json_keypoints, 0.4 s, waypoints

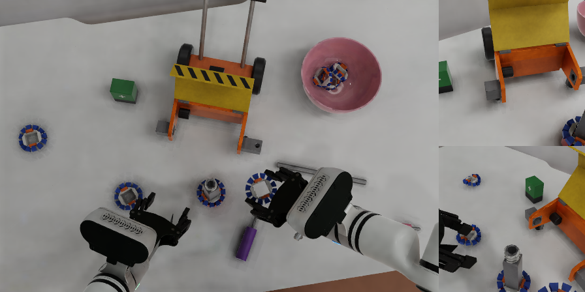R 287 -87 123, 48 52 -71, 73 -69 -1, 51. L 287 79 88, 59 -38 -71, -54 -84 0, 58. Camera 152 9 975, 25 -4 -97, -15 -99 0
{"right": {"points": [229.7, -149.0, 208.1, 261.6, -62.5, 123.3, 313.3, -111.4, 122.9]}, "left": {"points": [215.5, 125.2, 173.0, 265.7, 46.3, 88.2, 308.0, 111.9, 88.1]}}

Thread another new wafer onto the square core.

{"right": {"points": [232.0, -113.0, 230.7, 269.4, -35.2, 146.0, 293.6, -52.7, 145.9]}, "left": {"points": [219.1, 167.4, 174.8, 284.4, 99.8, 90.4, 312.6, 173.4, 90.1]}}
